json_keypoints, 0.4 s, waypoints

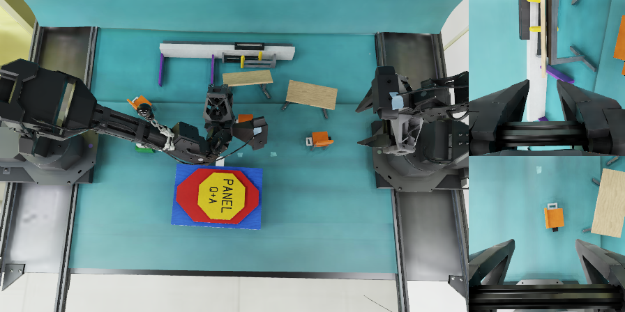R 15 -268 221, 1 48 -88, 100 -1 0, 66. L 127 26 112, 85 -16 -50, -51 -6 -86, 29. Camera -205 1 869, 22 0 -97, 2 -100 0
{"right": {"points": [13.6, -324.9, 326.5, -28.6, -267.1, 221.0, 57.6, -268.3, 221.1]}, "left": {"points": [24.8, 45.0, 171.8, 114.4, 24.2, 90.9, 139.6, 27.1, 132.9]}}

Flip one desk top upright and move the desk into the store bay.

{"right": {"points": [13.6, -325.0, 326.5, -28.7, -267.1, 221.0, 57.7, -268.3, 221.1]}, "left": {"points": [65.1, 39.7, 148.6, 153.3, 18.1, 66.3, 179.5, 20.9, 108.8]}}
